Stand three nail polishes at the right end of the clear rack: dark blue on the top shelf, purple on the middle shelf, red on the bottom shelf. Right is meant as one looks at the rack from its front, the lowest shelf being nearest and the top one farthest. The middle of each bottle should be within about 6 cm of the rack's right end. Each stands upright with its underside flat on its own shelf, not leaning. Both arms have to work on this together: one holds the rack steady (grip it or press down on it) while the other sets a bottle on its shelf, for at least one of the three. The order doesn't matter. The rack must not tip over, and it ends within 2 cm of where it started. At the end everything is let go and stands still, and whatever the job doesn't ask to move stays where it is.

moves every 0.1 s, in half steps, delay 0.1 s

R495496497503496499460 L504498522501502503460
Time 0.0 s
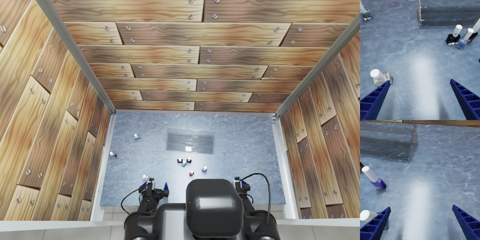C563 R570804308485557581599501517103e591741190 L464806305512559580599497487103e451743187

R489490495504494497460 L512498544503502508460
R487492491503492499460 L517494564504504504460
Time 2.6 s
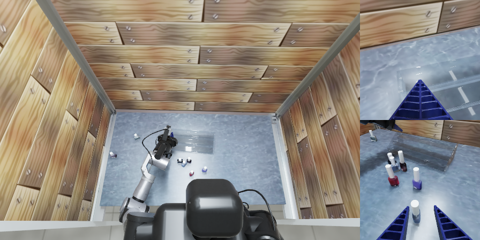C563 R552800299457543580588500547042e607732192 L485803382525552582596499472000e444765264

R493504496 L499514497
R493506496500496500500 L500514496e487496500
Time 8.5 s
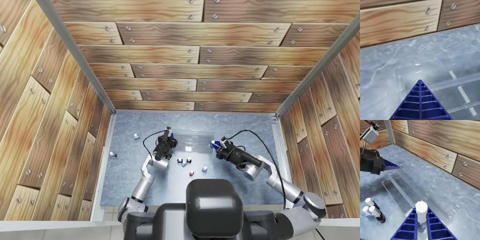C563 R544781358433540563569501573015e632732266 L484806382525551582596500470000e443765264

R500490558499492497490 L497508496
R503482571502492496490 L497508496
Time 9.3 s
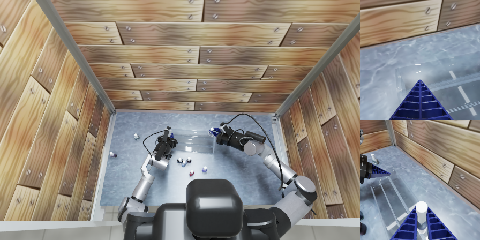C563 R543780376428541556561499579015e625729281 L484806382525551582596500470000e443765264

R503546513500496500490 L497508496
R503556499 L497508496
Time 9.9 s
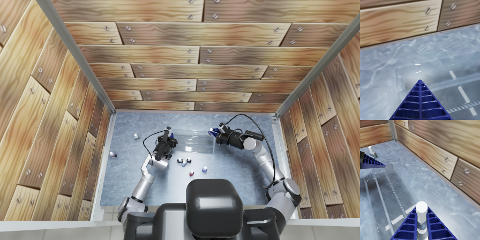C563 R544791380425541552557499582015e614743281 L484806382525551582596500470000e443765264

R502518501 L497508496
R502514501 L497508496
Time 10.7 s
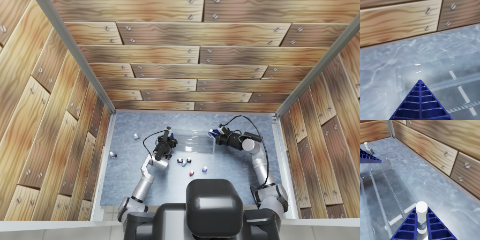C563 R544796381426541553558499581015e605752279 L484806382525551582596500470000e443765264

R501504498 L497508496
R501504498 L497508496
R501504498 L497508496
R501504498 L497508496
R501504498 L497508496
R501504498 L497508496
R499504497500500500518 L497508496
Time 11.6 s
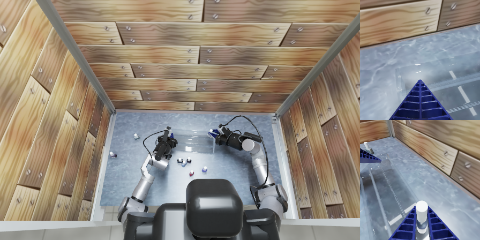C563 R544797380426542553559500581024e605753278 L484806382525551582596500470000e443765264

R499496502 L497508496
R499496502 L497508496
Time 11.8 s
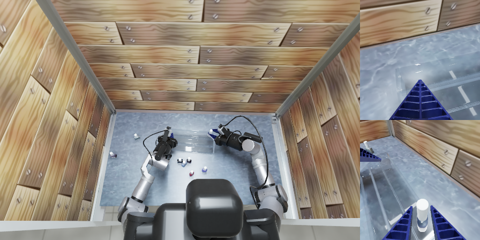C563 R544797380426542553559500581031e605753278 L484806382525551582596500470000e443765264

L497508496
L497508496
R514482489 L497508496
R531466478499500502500 L497508496
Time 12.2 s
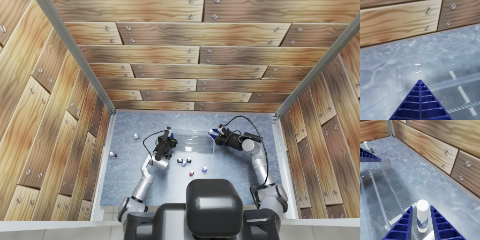C563 R544797380426542553559500581031e605753278 L484806382525551582596500470000e443765264

R537466458496506498511 L497508496
R529470445496512496511 L497508496
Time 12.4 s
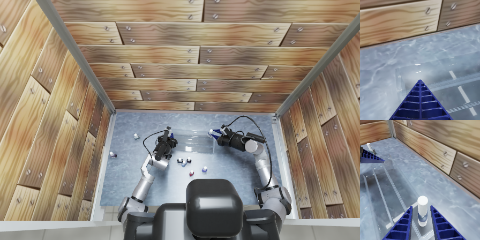C563 R548793377427542554559501580033e610752275 L484806382525551582596500470000e443765264

R516478445498510495506 L497508496
R498498441498508495500 L497508496
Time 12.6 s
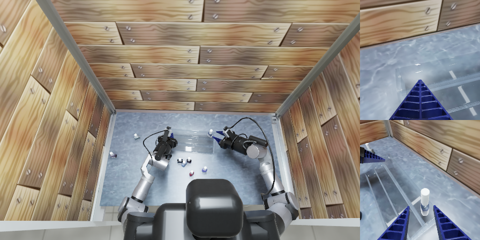C563 R550791373430544556562501578041e614751270 L484806382525551582596500470000e443765264

R486512435496510496500 L497508496
R480516432496510496500 L497508496
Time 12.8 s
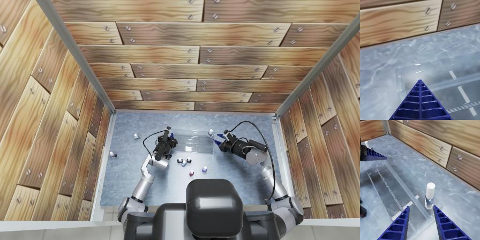C563 R550790366433546559566500575041e618751263 L484806382525551582596500470000e443765264

R479514434497510496500 L497508496
R478516431496512498500 L497508496
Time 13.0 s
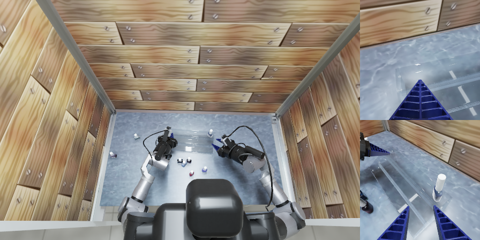C563 R549792360437548561569500572041e618752257 L484806382525551582596500470000e443765264

R478514433495512497500 L497508496
R480514432495510497500 L497508496
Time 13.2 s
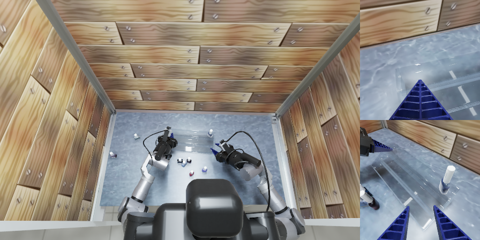C563 R547794353440550563573500569041e617754250 L484806382525551582596500470000e443765264

R480514432496512498500 L497508496
R481516435495512497500 L497508496
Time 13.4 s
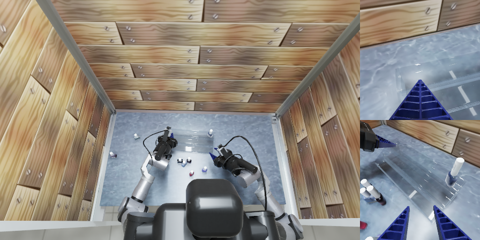C563 R545795346444552565575500566041e614757244 L484806382525551582596500470000e443765264

R478514433495512497500 L497508496
R481514435495512497500 L497508496
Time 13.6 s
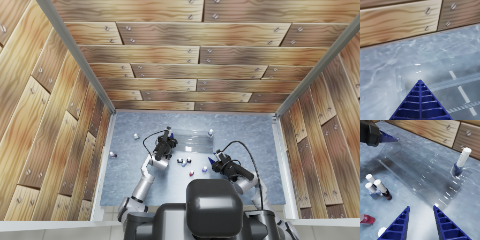C563 R544797341447553566577500563041e611759238 L484806382525551582596500470000e443765264

R482516437494510499500 L497508496
R488510461496508500500 L497508496
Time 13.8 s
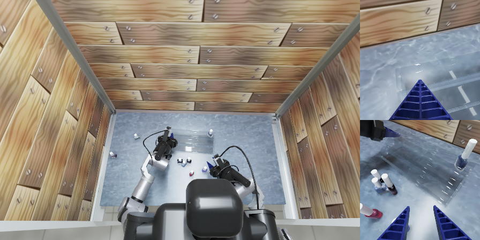C563 R542799334451555567581499559041e606761230 L484806382525551582596500470000e443765264

R489508468496506500500 L497508496
R491508469496506498500 L497508496
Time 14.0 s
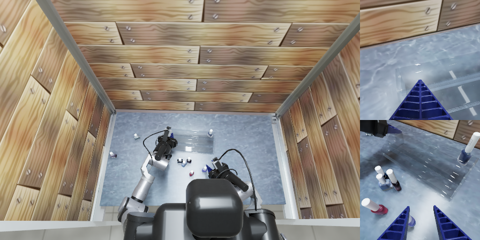C563 R541799330453556568582500557041e603761225 L484806382525551582596500470000e443765264

R491508469496506500500 L497508496
R493506474 L497508496
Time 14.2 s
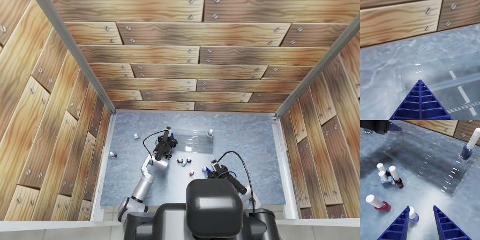C563 R540800328454557568583499556041e601761223 L484806382525551582596500470000e443765264

R495506479498504499500 L497508496
R496504485 L497508496
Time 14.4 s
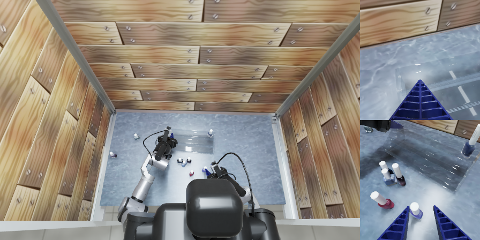C563 R539801325456558568584500554041e599761219 L484806382525551582596500470000e443765264

R496504485497504501500 L497508496
R497504487 L497508496
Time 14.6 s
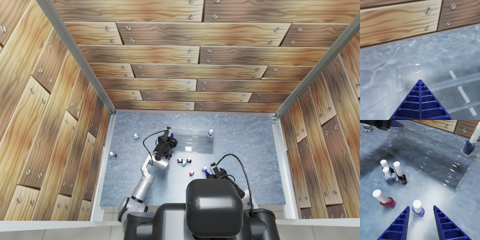C563 R539801323457558569584500554041e597761218 L484806382525551582596500470000e443765264

R496502487 L497508496
R497502487500502500500 L497508496
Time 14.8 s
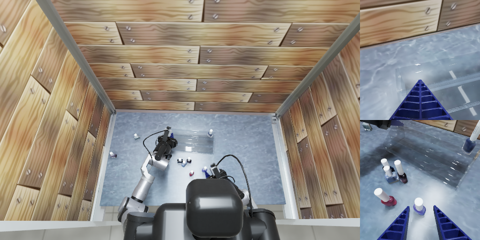C563 R538802322457559569585500553041e596761216 L484806382525551582596500470000e443765264

R498502490 L497508496
R498502495 L497508496
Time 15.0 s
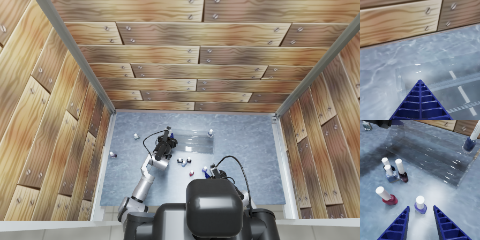C563 R538802321457559569585500552041e595760215 L484806382525551582596500470000e443765264

L497508496
L497508496
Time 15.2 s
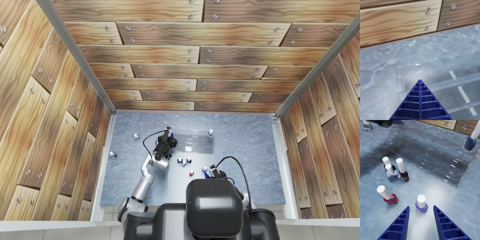C563 R538802320458559569585500552041e595760214 L484806382525551582596500470000e443765264

L497508496
L497508496
L497508496
L497508496
L497508496
R496514509 L497508496
R489526517500502500500 L497508496
R487538522 L497508496
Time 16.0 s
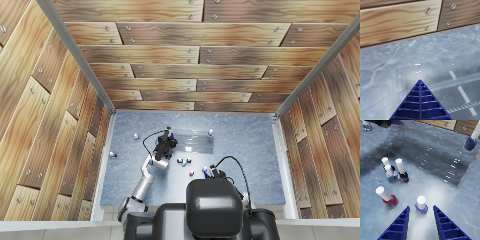C563 R537803322458558569586500552041e594761215 L484806382525551582596500470000e443765264

R484540523 L497508496
R488534519e504512529 L497508496
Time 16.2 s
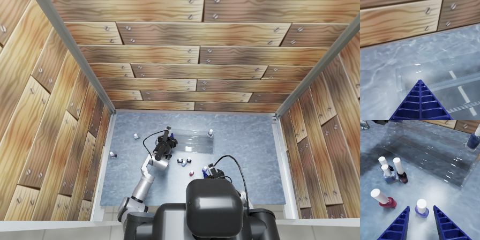C563 R536807324458558570586500551041e592762217 L484806382525551582596500470000e443765264

R490526515e509508527 L497508496
R496516507499500497467 L497508496
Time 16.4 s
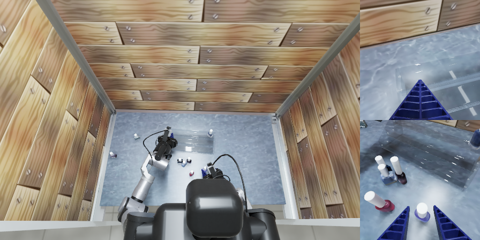C563 R535810326458558570586501551041e592763219 L484806382525551582596500470000e443765264

R501508503498500499467 L497508496
R500502500498500499479 L497508496
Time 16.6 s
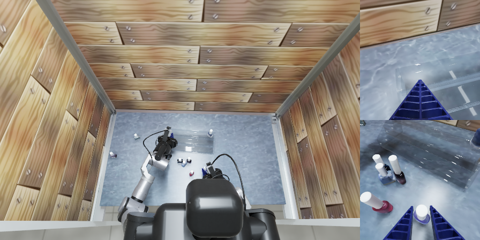C563 R534811326459559570586500551022e592764220 L484806382525551582596500470000e443765264

R502502501500500500493 L497508496
R502502501500500500493 L497508496
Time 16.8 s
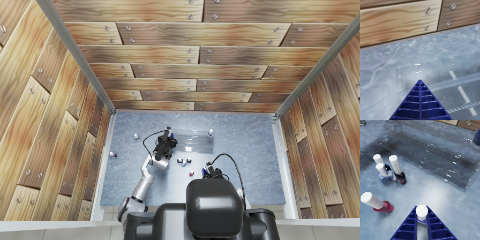C563 R534811326458559569586500551015e592764221 L484806382525551582596500470000e443765264

R501504498498500499493 L497508496
R502484501 L497508496
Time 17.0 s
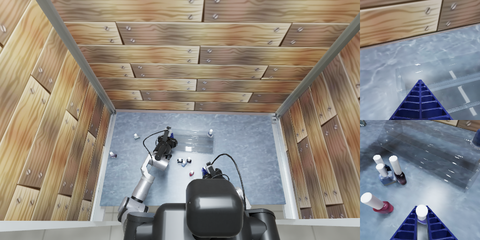C563 R534811327458559569586500551015e592764221 L484806382525551582596500470000e443765264

R503462504 L497508496
R504440520504504502490 L497508496
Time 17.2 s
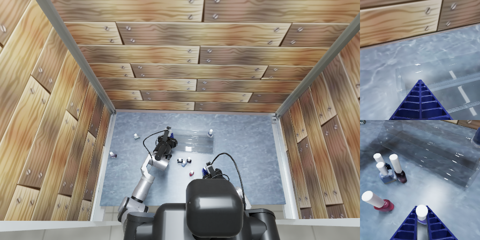C563 R534810326459560568586500551015e592764221 L484806382525551582596500470000e443765264

R504434527504506502490 L497508496
R503456521e509506527 L497508496
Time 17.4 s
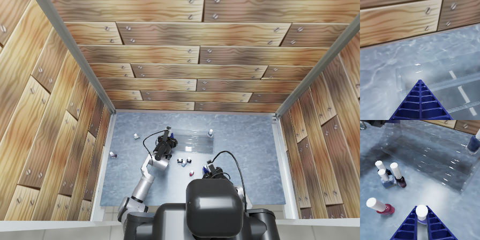C563 R535804328460560569587500550015e592764222 L484806382525551582596500470000e443765264

R501480512e514502516 L497508496
R499496502 L497508496
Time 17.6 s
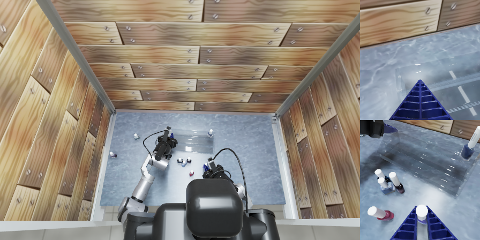C563 R535800330461559570587500549015e592765225 L484806382525551582596500470000e443765264

R497496501 L497508496
R497496501 L497508496
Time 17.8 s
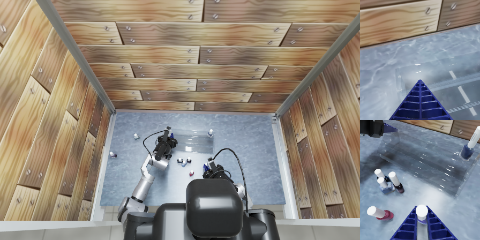C563 R535800330460559570587500549015e593765225 L484806382525551582596500470000e443765264

R497496501 L497508496
L497508496
L497508496
L497508496
L497508496
R506476528500504500490 L497508496
R513454555500506500490 L497508496
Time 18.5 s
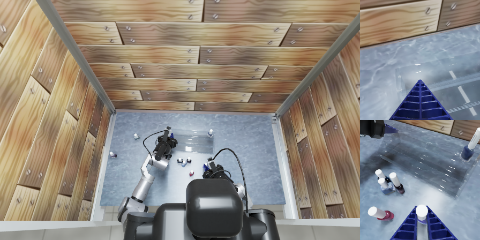C563 R535800330460559570587500549015e593765225 L484806382525551582596500470000e443765264

R514450574504508502490 L497508496
R515464572502508501490 L497508496
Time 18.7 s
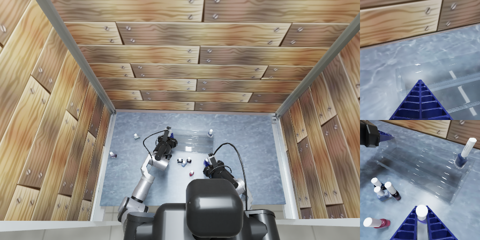C563 R536795336462559571588500547015e592767233 L484806382525551582596500470000e443765264

R517476569500508500490e515500581 L497508496
R513484547500506500490e524494559 L497508496
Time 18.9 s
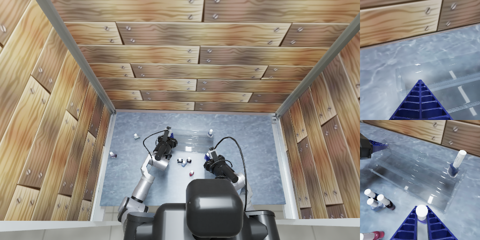C563 R537792342463559572589500545015e591768238 L484806382525551582596500470000e443765264

R515488546499506497490 L497508496
R514484556498506499490 L497508496
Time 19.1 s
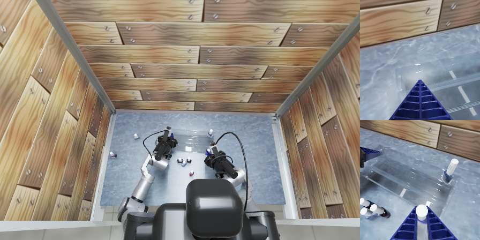C563 R539790348466559573590500543015e594767247 L484806382525551582596500470000e443765264

R517476569500508500490 L497508496
R513486547499506502490 L497508496
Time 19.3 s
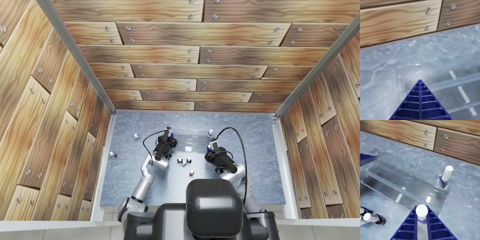C563 R540788353467559574591499542015e593767251 L484806382525551582596500470000e443765264

R512496548499506502490e512488544 L497508496
R518504563499508502490e513484551 L497508496
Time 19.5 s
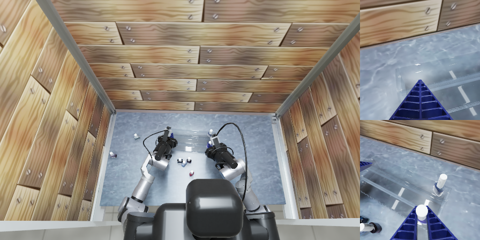C563 R541786359468559574592500539015e593766257 L484806382525551582596500470000e443765264

R519504570500508500490 L497508496
R514530543500508500490 L497508496
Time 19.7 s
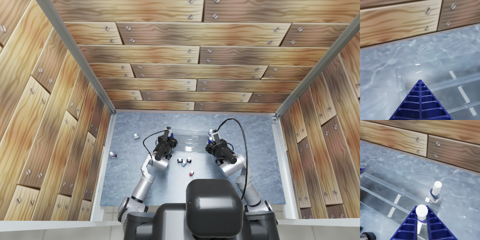C563 R543786366470559575593500537015e594765262 L484806382525551582596500470000e443765264

R506548519500506500490 L497508496
R502558501 L497508496
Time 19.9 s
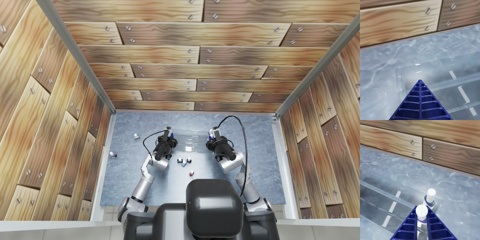C563 R544787370472557577594499535015e593765264 L484806382525551582596500470000e443765264

R502548501497504501490e505500494 L497508496
R503540499e508498497 L497508496
